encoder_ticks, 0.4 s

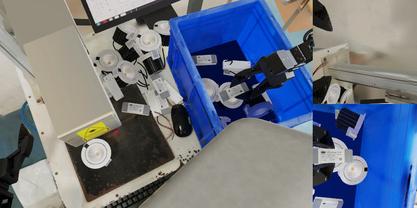R joints 94 -80 -68 -121 -24 1 48, 301 -300 99, 12 56 -82, 99 -4 13, 28. L joints 15 7 27 -128 6 37 -37, 481 339 151, 93 -25 -28, -25 -97 2, 92. Camera 157 41 817, 28 -14 -95, -44 -90 0
3113,1137,1277,669,1770,2057,2593,28,2217,2125,2358,595,2120,2470,1631,92

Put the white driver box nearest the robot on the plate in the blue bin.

3119,1125,1287,682,1772,2050,2581,14,2217,2125,2358,595,2120,2470,1631,92
